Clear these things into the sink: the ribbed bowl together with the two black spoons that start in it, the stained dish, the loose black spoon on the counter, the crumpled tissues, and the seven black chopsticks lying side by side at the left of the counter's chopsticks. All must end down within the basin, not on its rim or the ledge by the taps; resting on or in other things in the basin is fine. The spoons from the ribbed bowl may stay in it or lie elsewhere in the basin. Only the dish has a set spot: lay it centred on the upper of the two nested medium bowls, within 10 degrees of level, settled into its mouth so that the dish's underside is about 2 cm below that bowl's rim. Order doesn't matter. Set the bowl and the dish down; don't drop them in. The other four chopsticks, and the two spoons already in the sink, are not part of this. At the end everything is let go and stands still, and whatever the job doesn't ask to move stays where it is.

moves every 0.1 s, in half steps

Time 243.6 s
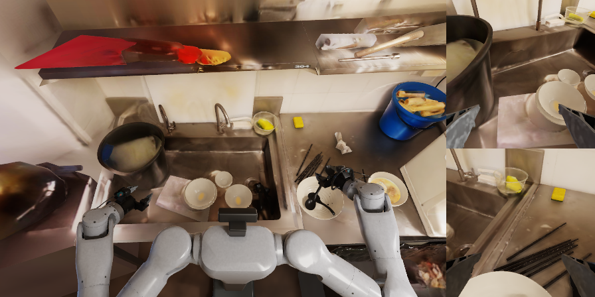C556 R607741380471556577593499536078e617708253 L410742360535556575591499458079e412702238

R501504484502494489460
R503508469503486481460
R508514446503478469466
R509518430506472459485
R511522419507468456495
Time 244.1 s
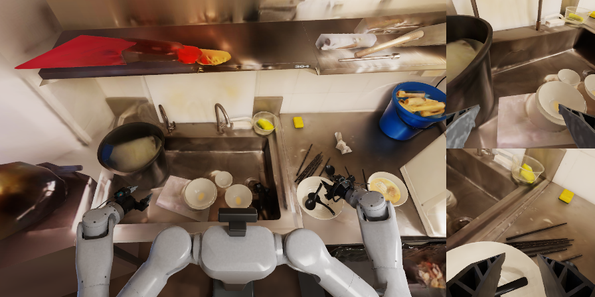C556 R608744369471560574580472553031e611705245 L410742360535556575591499458079e412702238

R513524415507468454500
R514524413507468452500
R510522413507468452500
R513522415507470452500
R511524415507468452500
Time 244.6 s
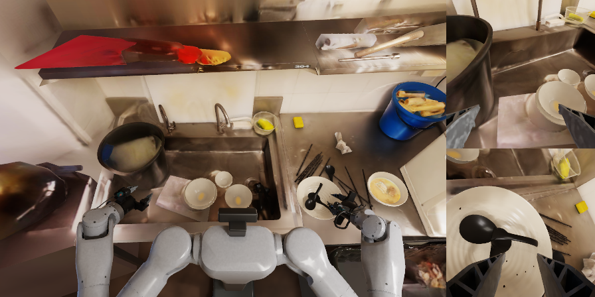C556 R610750348477567571537439570030e597703231 L410742360535556575591499458079e412702238

R513530417507468454500
R511536419507470454500
R512538433506474461500
R508540446507478467500
R507532465506484477500
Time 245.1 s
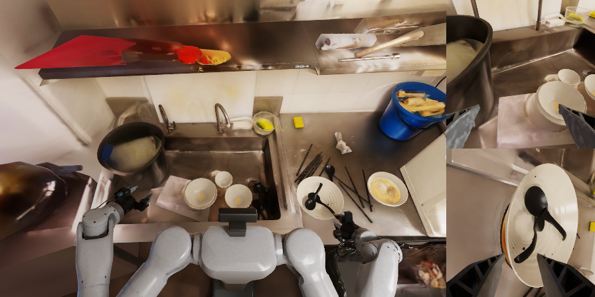C556 R613759330485571568492430571030e580708223 L410742360535556575591499458079e412702238

R502522477506490485500
R502512488503494491500
hold
hold
hold
R498514512
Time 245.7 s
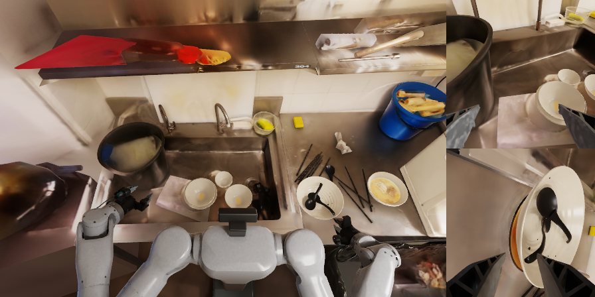C556 R614762328486571569485430570030e577713222 L410742360535556575591499458079e412702238

R494528527
R490534538
R490534540
R491528534
R492522528e520508511
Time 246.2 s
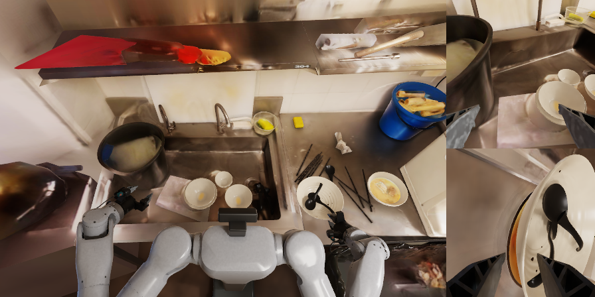C556 R612770336486571569485430569030e581720225 L410742360535556575591499458079e412702238

R496512515502500502469e513498504
R496504503500500500469
R500502498498500500484
hold
hold
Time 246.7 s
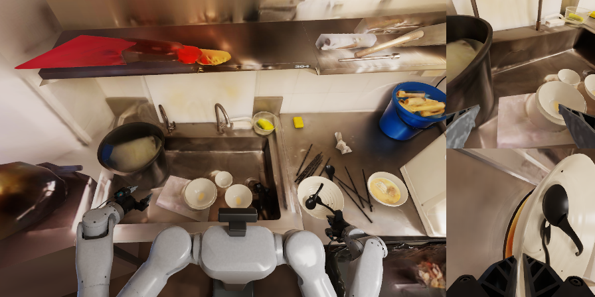C556 R612771337486570570486429569002e582719226 L410742360535556575591499458079e412702238

hold
R494476501
R486450504
R483438511
R485442508
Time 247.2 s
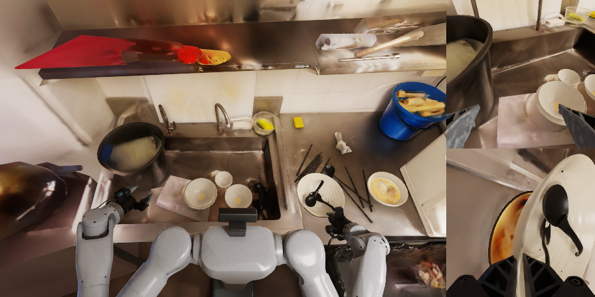C556 R609762338485571569487429570002e583715225 L410742360535556575591499458079e412702238

R493466505
R499490504
R498498502
R498496502
R498496502
hold
R500496502
R500496502
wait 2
R488500528
R476504554
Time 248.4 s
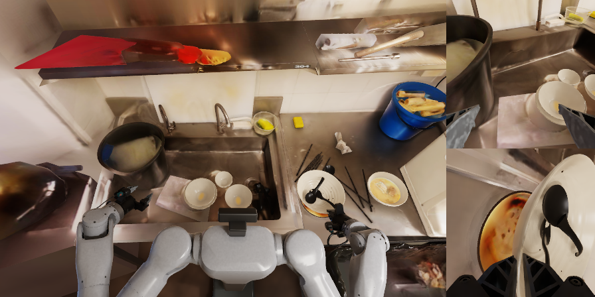C556 R608760342487571569487430570002e587713227 L410742360535556575591499458079e412702238

R455506586502494500498
R446506608502492500498
R432506618502490500498
R426506619502490500498
R419506616502490500498
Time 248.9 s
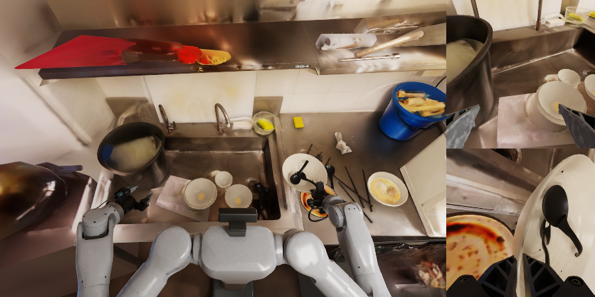C556 R595763368485571569487429569002e610716247 L410742360535556575591499458079e412702238

R419506614502490498498
R409506606500490498498e586456656
R405506600500490498498e567436668
R395510590499488496498
R389510580501490494498
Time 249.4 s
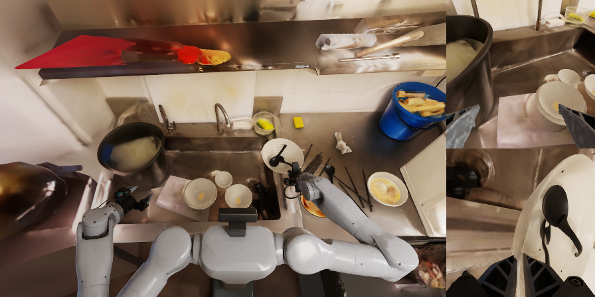C556 R572765393482571569486429569002e626704286 L410742360535556575591499458079e412702238

R383510567501490494498
R378514558501490494498
R378534550499490496498
R379548544499490496498
R404574532499492496498
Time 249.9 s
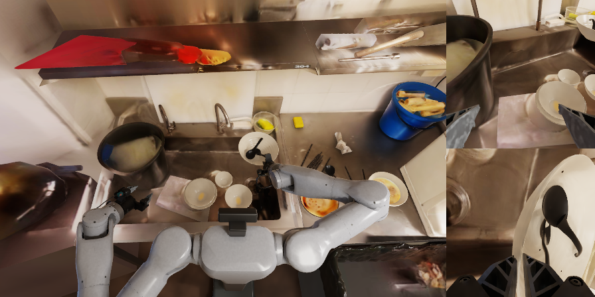C556 R545772408481570569482429568002e617692326 L410742360535556575591499458079e412702238

R423590522500492498498
R459608509
R480614501
R493612495
R495604495
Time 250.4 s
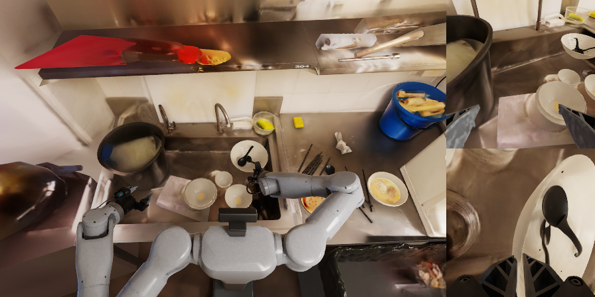C556 R537798411480570568480429567002e607704339 L410742360535556575591499458079e412702238

R497580496
R497560496
R496540501
R496532501
R496514503500498500516
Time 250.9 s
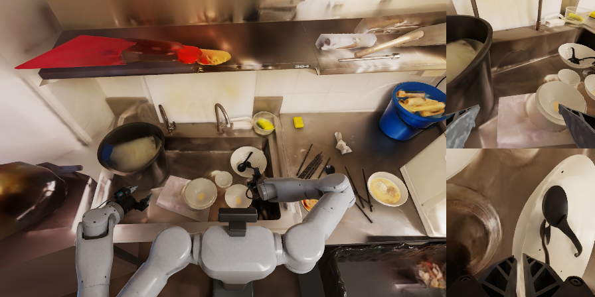C556 R537810410480571568480429568004e603712342 L410742360535556575591499458079e412702238

R496502503500498500516
R498500500500500500511
hold
hold
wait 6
R505480483
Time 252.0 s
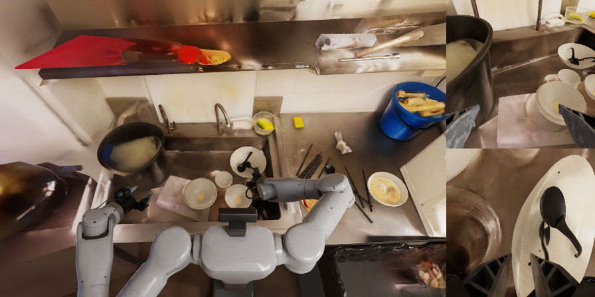C556 R537810409480571568480429568017e604711341 L410742360535556575591499458079e412702238

R510462464
R524434458500500500505
R532416458500500500505
R542392469
R549380474
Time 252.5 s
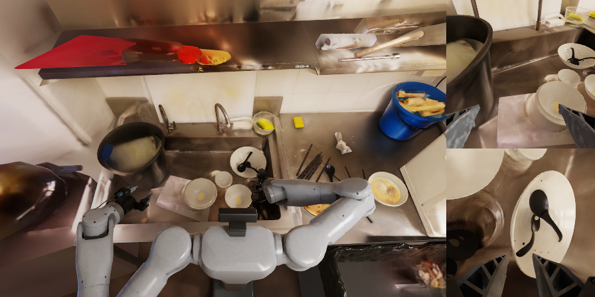C556 R543791398479572566478431569021e615702328 L410742360535556575591499458079e412702238

R569386475506504501500
R584398470509504503500
R606430467507504503500
R619448469507506505500
R625466456507508507500
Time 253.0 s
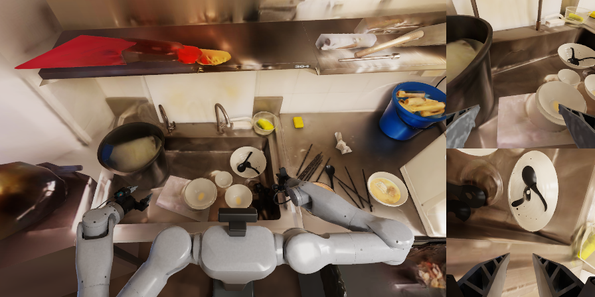C556 R565773389478569568476428565021e626702290 L410742360535556575591499458079e412702238

R623474446509508507500
R619482432509510507500
R613490421507510505500
R607496410505508505500
R604498404507508503500
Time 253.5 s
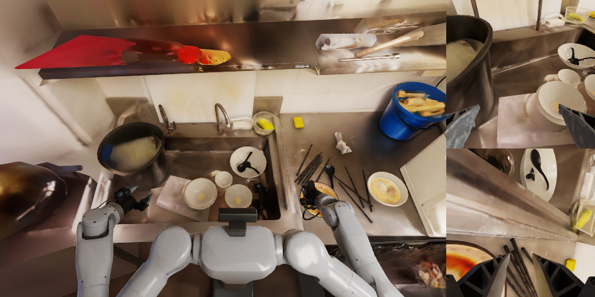C556 R591768370475563574480422559021e612714248 L410742360535556575591499458079e412702238

R604498400507508503500
R599500399505508503500
R597506397504508501500
R589512395504506501500
R569522402502506502500
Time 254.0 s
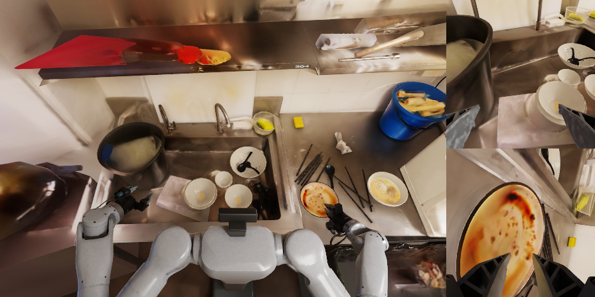C556 R612769346475558578482418555021e594712230 L410742360535556575591499458079e412702238

R552530409
R532526432e475482482
R521522452e490474489
R507516470
R502508488
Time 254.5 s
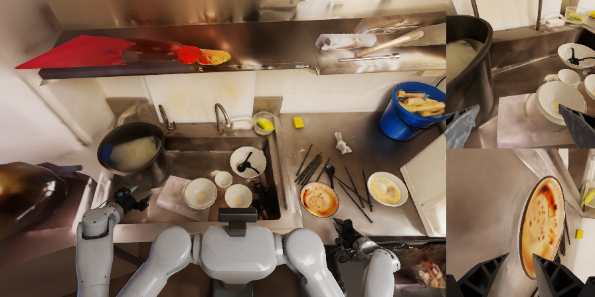C556 R619774333477558578483418555021e588709226 L410742360535556575591499458079e412702238

R497502496
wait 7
R495516519
R490530538
R487528547
R489524542e538502522
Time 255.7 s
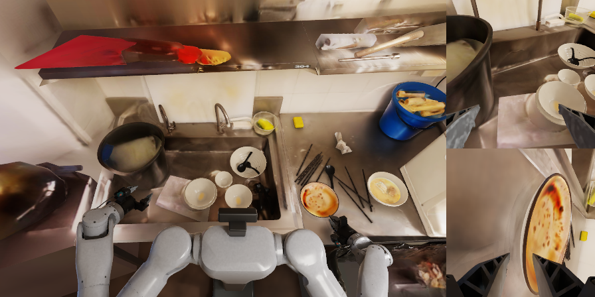C556 R617779339477558578484418555021e591712228 L410742360535556575591499458079e412702238

R494514525502498500478e527492516
R495508507500498500478
R502502500500500500492
hold
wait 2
R495478505
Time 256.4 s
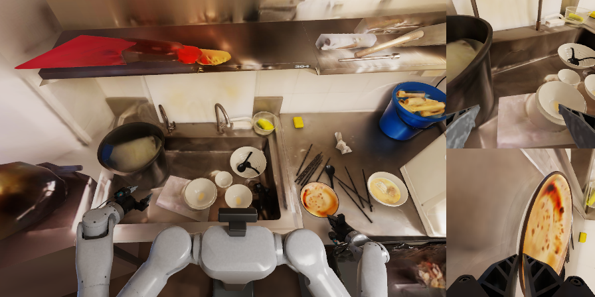C556 R616780341476557578484418555003e594711230 L410742360535556575591499458079e412702238

R487454510
R484440517
R488442514
R493464509e504470499
R499486504e504482501
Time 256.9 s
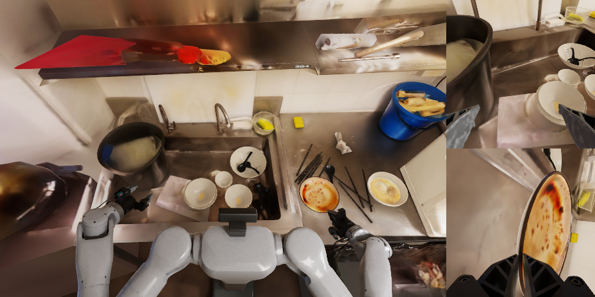C556 R613770343477558578484418555002e594704229 L410742360535556575591499458079e412702238

R498496502
R499494504
R499494506
R501494506
R501494506
R501494504
R501494504
R501494504
R501494504
R501494504
R501496504
R499496504
R498498502
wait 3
R478498518500496500498
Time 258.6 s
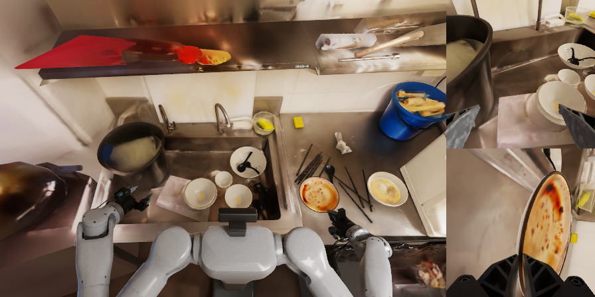C556 R613769344477558578483418555002e595704230 L410742360535556575591499458079e412702238

R455498536500494500498
R422498557500486500498
R402498570500482500498
R389498576500480502498
R384498575500480502498
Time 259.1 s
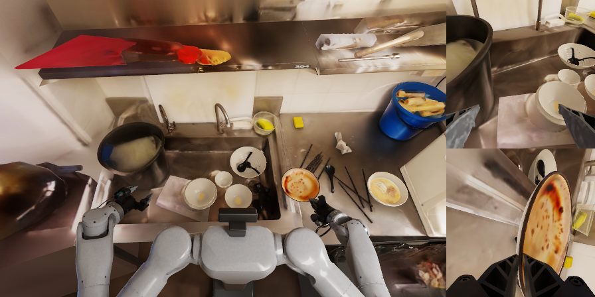C556 R593770359469558575477419554002e605706238 L410742360535556575591499458079e412702238

R379500570500478502498
R377500564500476502498
R373504557500476500498
R370504551500476500498
R367508539500474500498
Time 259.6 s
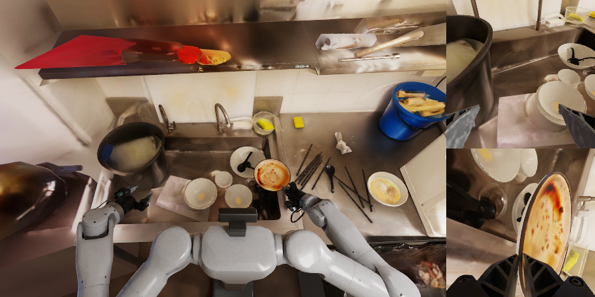C556 R563771374457558569470419550002e621708263 L410742360535556575591499458079e412702238

R365510532500472500498
R361514518500470500498
R364518510500470498498
R368524495497470496498
R372526484499470496498
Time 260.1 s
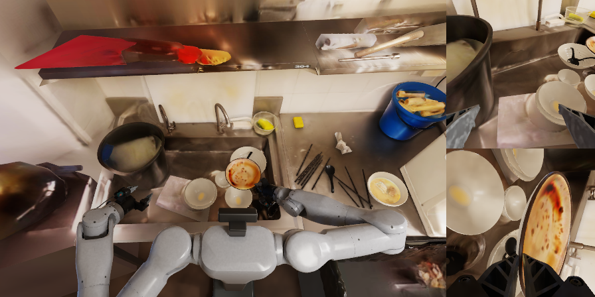C556 R531774378443557558461418542002e625699305 L410742360535556575591499458079e412702238

R369530476497470496498
R367532477498470498498
R373536478500476498498
R383542480498482498498
R393542479498484500498
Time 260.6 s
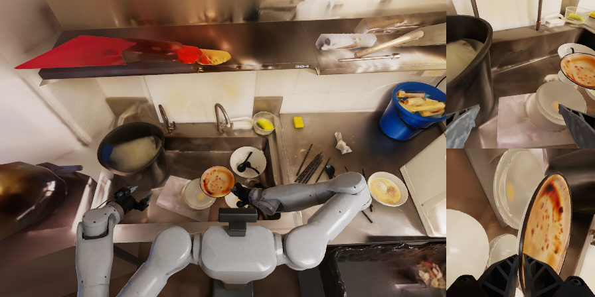C556 R501782375434559547453419535002e608701338 L410742360535556575591499458079e412702238

R404542483500488500498
R412544484498494500498
R417544485
R435538486
R451528487
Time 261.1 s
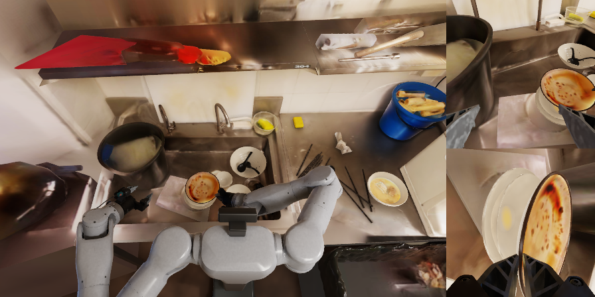C556 R483792373432559544452419534002e593711350 L410742360535556575591499458079e412702238

R475514494
R489504496
hold
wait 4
R495514495
R493528491
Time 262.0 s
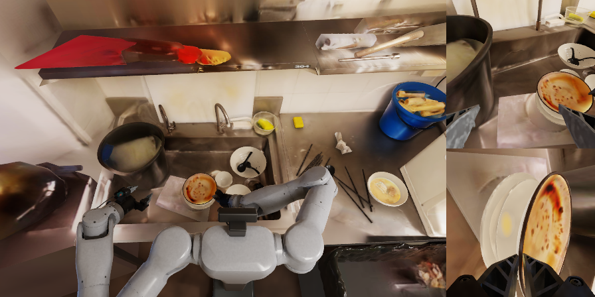C556 R480795372432558545452419533002e590715351 L410742360535556575591499458079e412702238

R496532488
R498530490
R501524494
R501522496
R500512498500498500514
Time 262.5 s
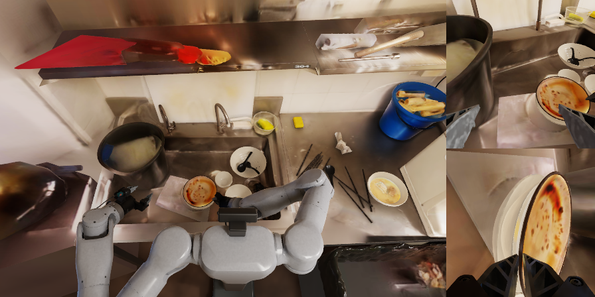C556 R480800371432558545452419533004e588718350 L410742360535556575591499458079e412702238

R497504496500498500507
R500500498498500498509
R500500500
hold
hold
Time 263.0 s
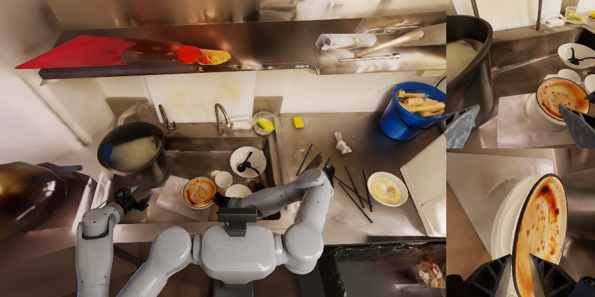C556 R479800371432558544452419533015e588718350 L410742360535556575591499458079e412702238

hold
hold
R520484489
R541466477498502500500
R570446485482518503500
R587434496468530503500
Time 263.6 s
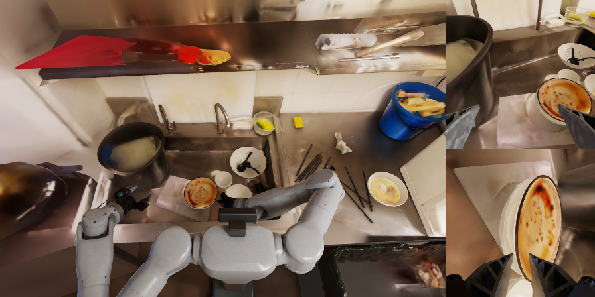C556 R488792367435563543455423545015e598713345 L410742360535556575591499458079e412702238

R593424512462540506500
R596424519461546508500
R605438522463550508521
R611450523463552508521
R617464522465554508511
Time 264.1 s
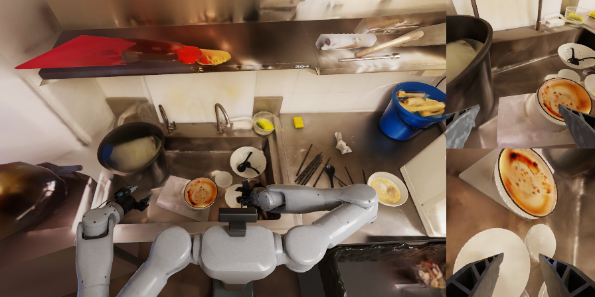C556 R513778369448575541487446583035e618704325 L410742360535556575591499458079e412702238

R619470526468556505500
R623480523466556505500
R623484523468556505500
R631488524470560505500
R631488522472560504500
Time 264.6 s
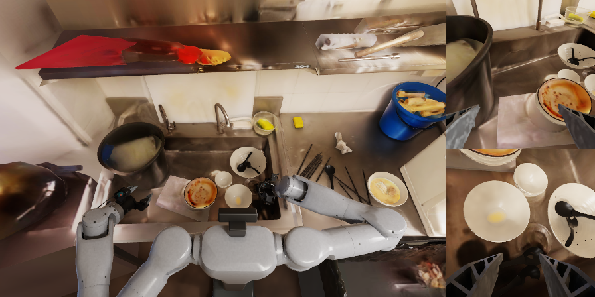C556 R544774373465586538535475590035e626701302 L410742360535556575591499458079e412702238

R635490521476560504500
R635490523478560503500
R639492520482562503500
R639492522486562500500
R636496517486562500500
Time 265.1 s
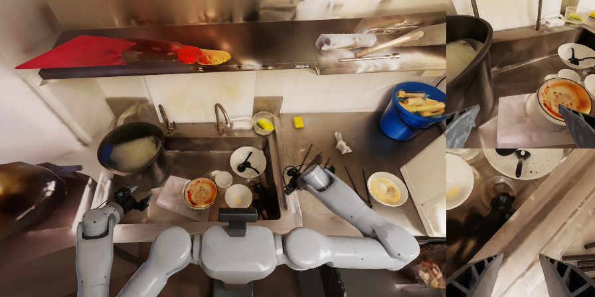C556 R577772378482592535578491562035e628700289 L410742360535556575591499458079e412702238

R635496519490560500500
R634496517490560500500
R636510505484560499500
R646518499480564499500
R660518501478570500500
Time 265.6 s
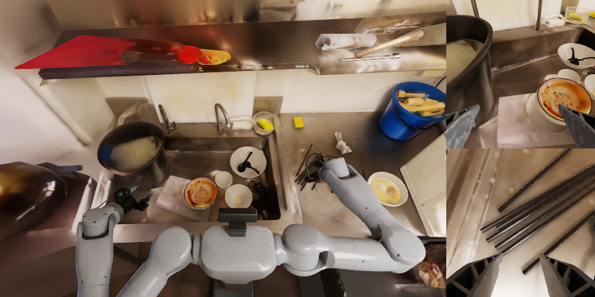C556 R607769384498594534598495519035e627695287 L410742360535556575591499458079e412702238

R652516500480566499500e497462533
R644516499480562499500e496464541
R617516498484552499500e496472539
R592518495486542498500e495478535
R551518492489520498500
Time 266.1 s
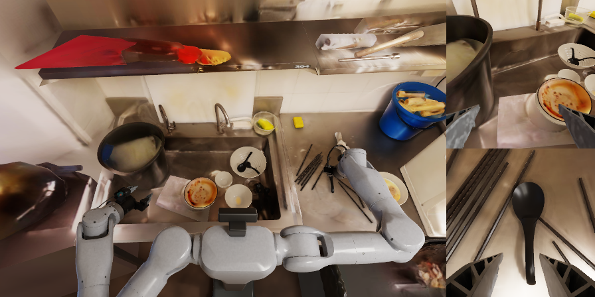C556 R631770385509597524598496481035e627689293 L410742360535556575591499458079e412702238

R517514491494504499500
R503506495
R502504498
R501504496
R501502496
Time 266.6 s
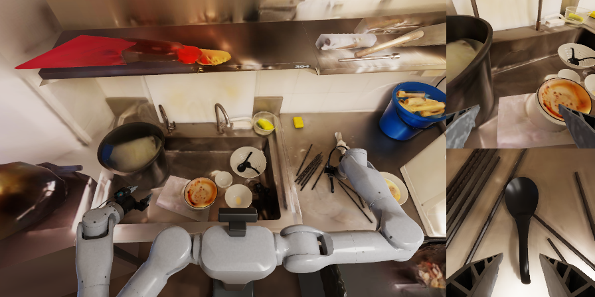C556 R632771384509597522598496480035e627689294 L410742360535556575591499458079e412702238

hold
hold
hold
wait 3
R506530509500496498500
R513558518500490498500
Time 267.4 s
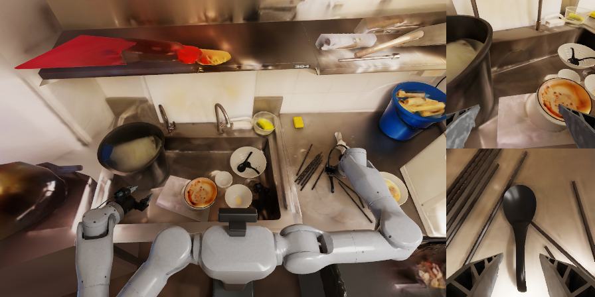C556 R633773387510597524598495483035e627690295 L410742360535556575591499458079e412702238

R506578499494494503500e491470546
R508570489492498499500e486454551
R509534491493498497464
R507514491496500499464
R504504497498500500479
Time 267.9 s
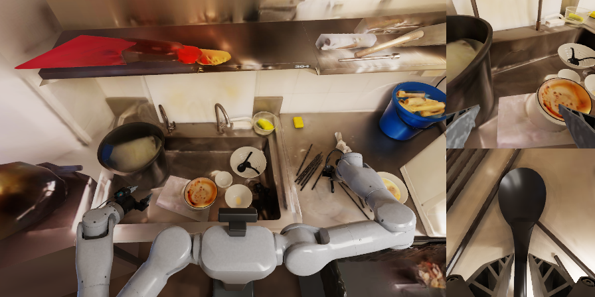C556 R634783387508597522599495485013e625685302 L410742360535556575591499458079e412702238

R502504498498500500487
R501504496500500498487
R501502496500500498487
R494480499
R488460502
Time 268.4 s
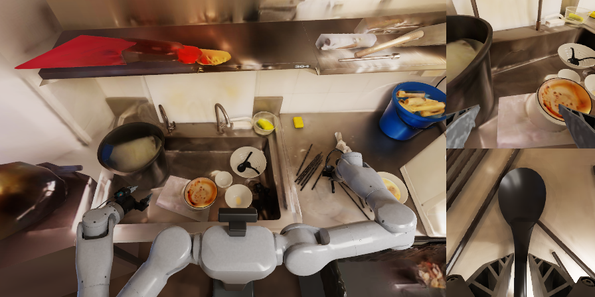C556 R633780387509597521599494486013e625684302 L410742360535556575591499458079e412702238

R485448510e486452504
R487448508e482438511
R501464506
R503486504
hold
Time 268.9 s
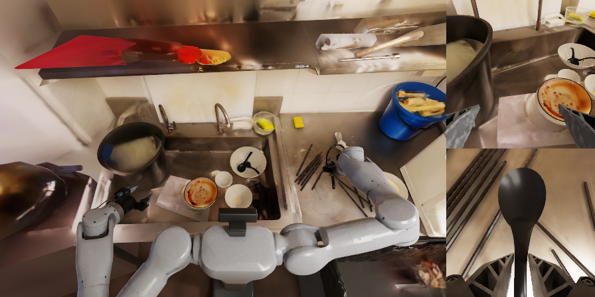C556 R631773388509597522599494486013e622676303 L410742360535556575591499458079e412702238

hold
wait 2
R472500513500492502490
R444500527498484502490
R410502545498474500490e462454569
R389506552498468498490e447446587
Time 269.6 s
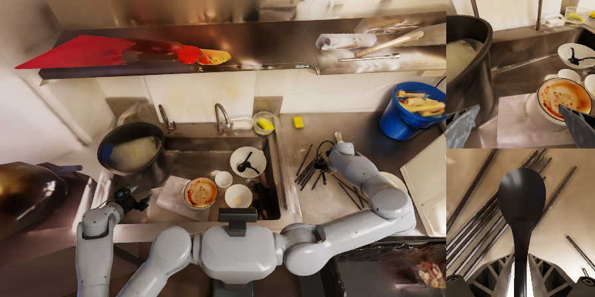C556 R618772395504597523600496498013e618672311 L410742360535556575591499458079e412702238

R383506553495462495490
R377506556495462497490
R378506558498464498490
R378506558498464498490e421478588
R378506558498462498490e413482587
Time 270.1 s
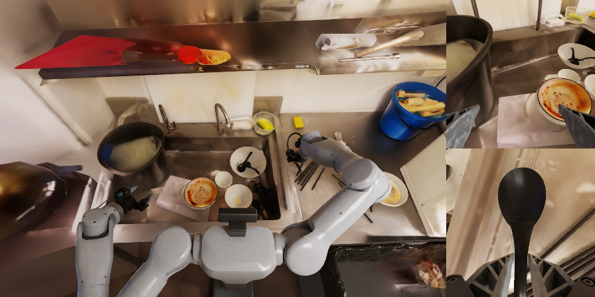C556 R586773410497598522595496531013e603666332 L410742360535556575591499458079e412702238

R376504560499462496490
R376508560500464498490
R374510561498462498490
R374518559498462498490e400524569
R372524559500464500490e393532564
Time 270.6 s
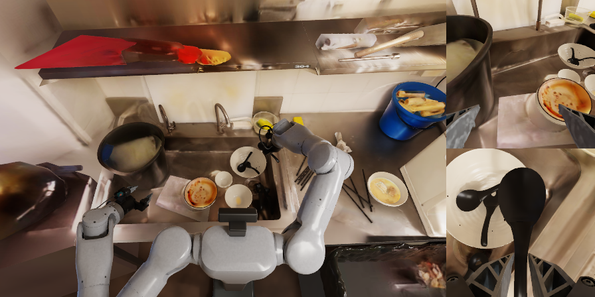C556 R555774425490598519580496560013e582670350 L410742360535556575591499458079e412702238

R391554552502466498490
R406582543502468500490
R433606523500474500490
R456614513500482500490
R474606502498488500490
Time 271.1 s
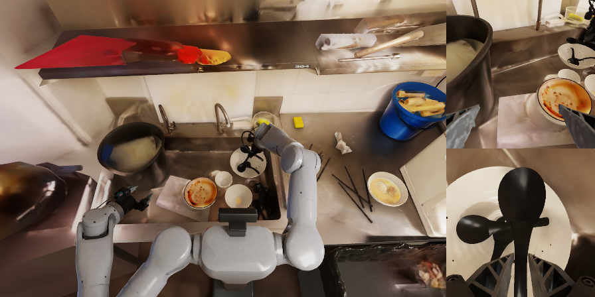C556 R538795434486597519564495576013e565688360 L410742360535556575591499458079e412702238

R484594499498492500490e461572512
R492572499e467554507
R495556497
R496530499500500500515
R497514494500500500515
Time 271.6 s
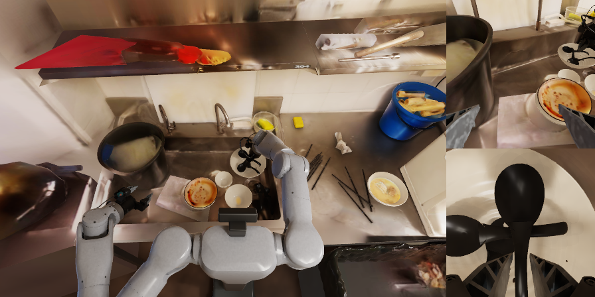C556 R536807435485597518562495578021e560699361 L410742360535556575591499458079e412702238

R499510492498500500511
hold
hold
R500504498
R500504498
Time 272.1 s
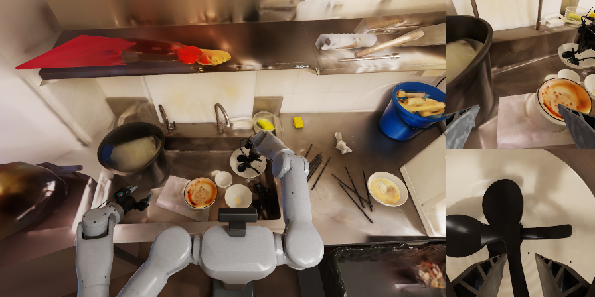C556 R536808434485597518562495578027e560699361 L410742360535556575591499458079e412702238

hold
hold
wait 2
R502472500500502498500
R504444497500504498500
R516402499502526500500
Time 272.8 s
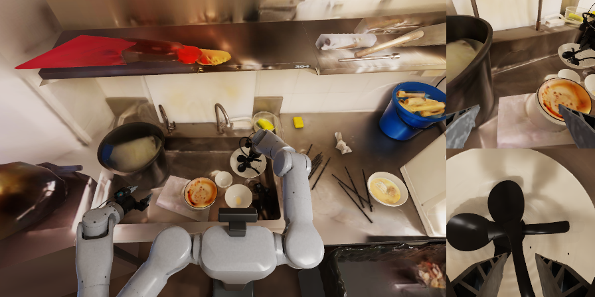C556 R537802433487598517566495575027e561693360 L410742360535556575591499458079e412702238

R526380496502548500500
R539376488502556500540e533384468
R547384480502560500540e529392463
R582414467504560497536
R598440456506558499517
